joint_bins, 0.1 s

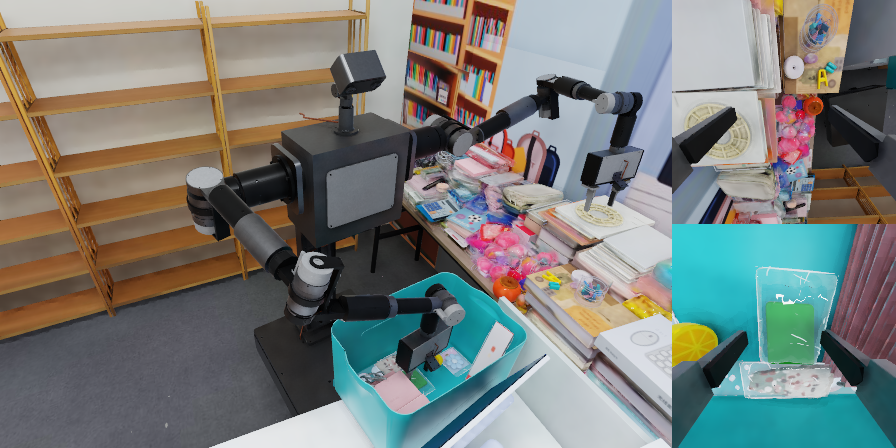R joints -11 100 -16 -67 84 76 74, 470 -12 32, 0 -5 -100, 9 -99 5, 65. L joints -86 14 73 -114 -107 90 -15, 474 619 379, 9 -2 -100, -21 -98 0, 82. Torso joints 530. Base. Camera 942 -555 997, -71 42 -56, 51 86 0

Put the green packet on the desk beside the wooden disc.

127 128 128 129 127 127 128 200 128 128 128 128 128 128 128 254 128 128 128 128
